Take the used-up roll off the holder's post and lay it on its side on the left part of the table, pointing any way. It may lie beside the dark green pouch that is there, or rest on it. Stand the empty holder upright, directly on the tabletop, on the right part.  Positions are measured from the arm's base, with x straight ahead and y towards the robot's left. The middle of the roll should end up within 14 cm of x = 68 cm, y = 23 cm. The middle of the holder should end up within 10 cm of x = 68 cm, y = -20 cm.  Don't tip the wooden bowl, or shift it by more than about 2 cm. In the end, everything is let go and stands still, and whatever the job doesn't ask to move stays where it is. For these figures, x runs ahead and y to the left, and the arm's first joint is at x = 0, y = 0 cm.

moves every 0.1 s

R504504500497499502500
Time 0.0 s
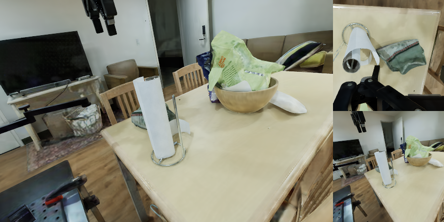C525 R457500383495598519435483574088e386423277

R509508499493497504500
R516514498488494508500
R525517498483492510500
R532520499480490512495
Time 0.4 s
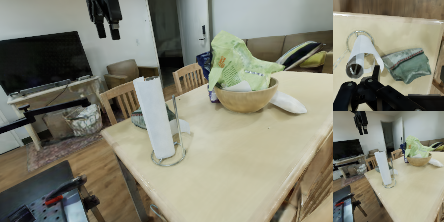C525 R459504382488599507433487573088e393422284

R536521501479489514495
R537522502478489515495
R538522503478489515500
R538521503478489514500
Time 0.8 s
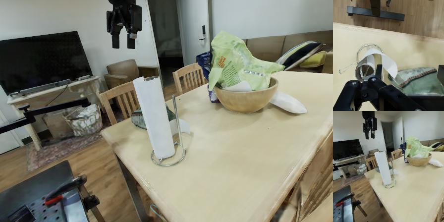C525 R468512381476596484428493569082e409424301

R537520503478489514500
R536519502478489514500
R537518502478489514500
R537518503479489514495
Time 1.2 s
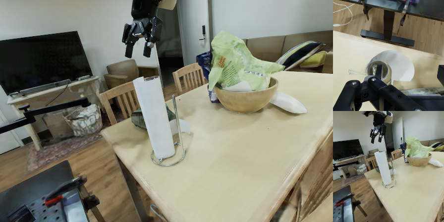C525 R476519380467586461422498562081e425434318

R535516504480490513495
R528512506485492510500
R524509507487493509500
R520505506489494507500
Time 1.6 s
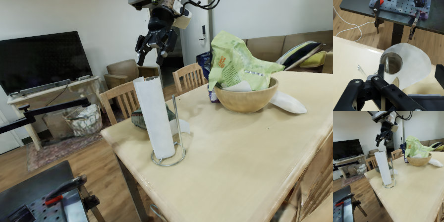C525 R483525380462574445418499557077e436448331

R518502505490494506500
R516502504492495505500
R514501503493496504500
R513501502493496504500
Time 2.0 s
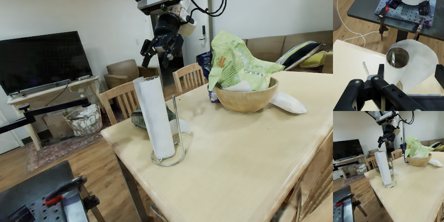C525 R486526380460568438416500554077e441459337

R513501502494496504500
R513502502494496504500
R511501502495496503500
R508500502496497501500
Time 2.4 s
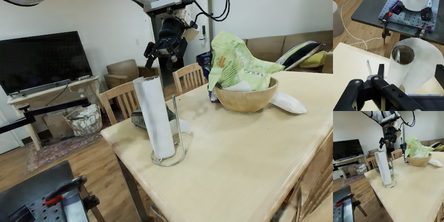C525 R489528380459563434414499552077e444467341

R506498502498498500500
R504495501
R503493499
R503493498
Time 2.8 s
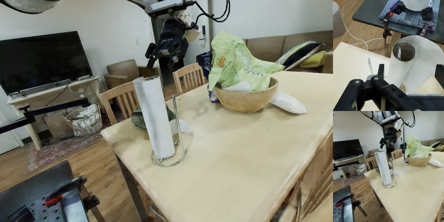C525 R490528381460562433414500551077e445470343

R502495499
hold
hold
R500502499
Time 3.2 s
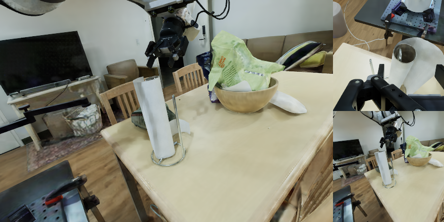C525 R490527381461562432414500550077e445471343

hold
hold
hold
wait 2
R495506493
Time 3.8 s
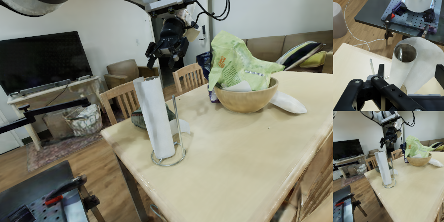C525 R490527381460562432414500550077e445471343

R491514487
R488519481500500500495
R485519478500500500495
R484515478
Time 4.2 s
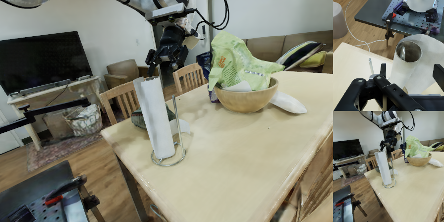C525 R489533377461560431413500549071e444467341

R484512480
R486507484
R487505486
R488505489502502498500
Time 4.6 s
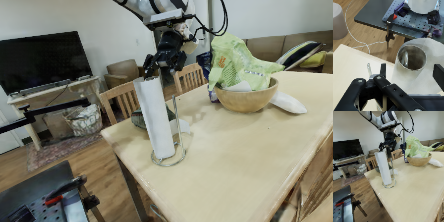C525 R487536374461560430412499548071e442461339

R489506490502502498500
R489507490502502498500
R489507491502503498500
R490507491502503498500
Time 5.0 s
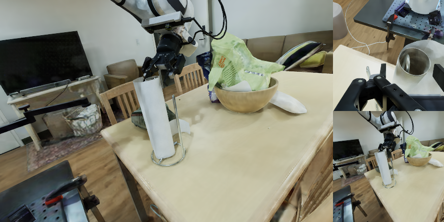C525 R486538371461560430412499548071e441459338

R491505494502503498500
R492503496502503497500
R492501498502503497500
R493500499502503497500
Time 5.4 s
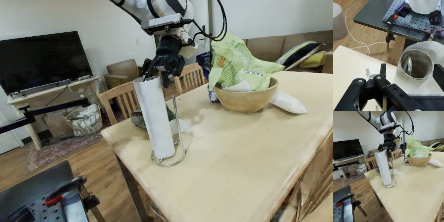C525 R485538370461560430412499548071e441457337

R493500500502502498500
R493501500502502498500
R493501500502502499500
R493501500
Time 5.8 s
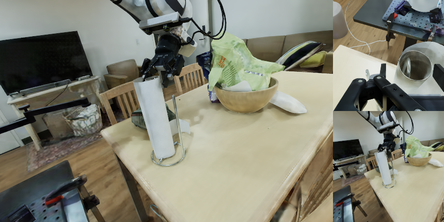C525 R485538370462561431413501549071e440456336

R494501500
R497501500
R499502500
hold
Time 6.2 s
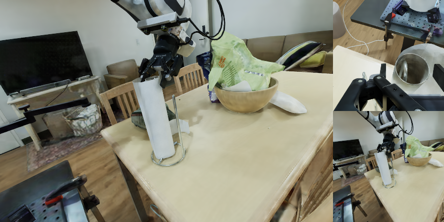C525 R483538370461562432413500550071e440454335

hold
hold
hold
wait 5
R501500501500500500460
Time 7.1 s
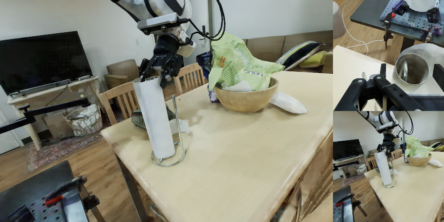C525 R483539370460562432413500550070e440454335

R501500501500500500460
R501500501500500500460
R501500501500500500460
R501500501500500500460
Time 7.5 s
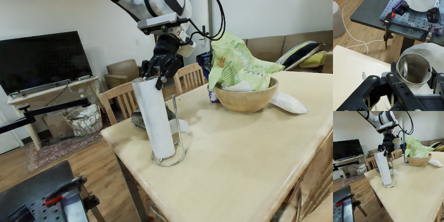C525 R483538370460562432413500550044e440454335

R501500501499500500460
R501501501499500500460
R501501501499500500460
hold
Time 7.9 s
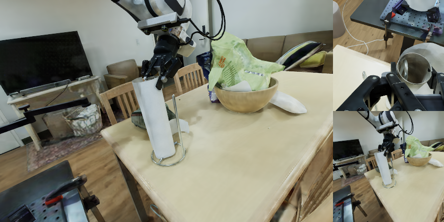C525 R483538370460562432413500550044e440454335

hold
hold
hold
hold
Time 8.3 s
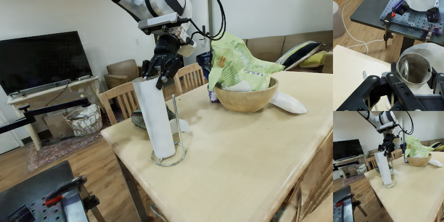C525 R484538370460562432414500550044e440455335

hold
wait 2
R499488499500496500490
R499476499500493500490
R500458498500488500490
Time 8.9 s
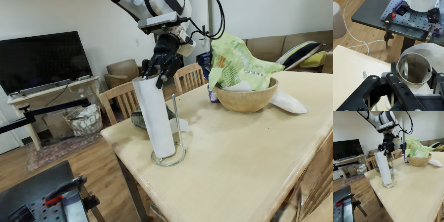C525 R484537371462561431413500548044e440455335

R500442497500484500490
R500431496501482500490
R500427496501481500490
R500427494501481500490
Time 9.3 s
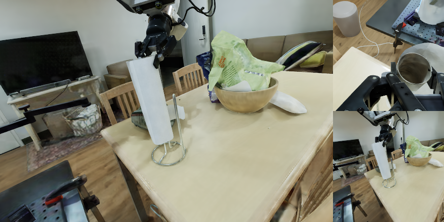C525 R484521371473561425406501534044e435450335

R500428493501481501490
R500430493501481501490
R501431493501481501490
R501432493500481501490
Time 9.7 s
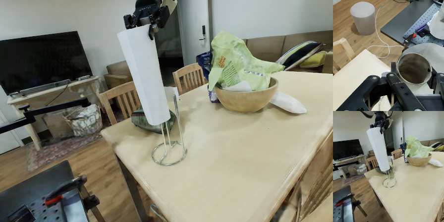C525 R484502371487562422402501518044e429445333

R500432493500481501490
R500432493500481501490
R500432493500481502490
R500432493500481502490
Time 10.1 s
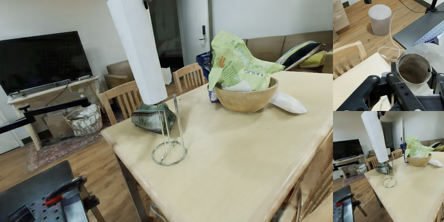C525 R485484371500562421400501500044e424441330

R500432493500481502490
R500440493500483501490
R499448494500485501490
R499465494499490501490
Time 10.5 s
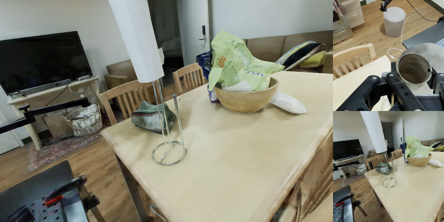C525 R485469371511562423401501487044e421438328

R499478493499493501490
R500488493498496502490
R501492493498497502490
R500492493498497501490
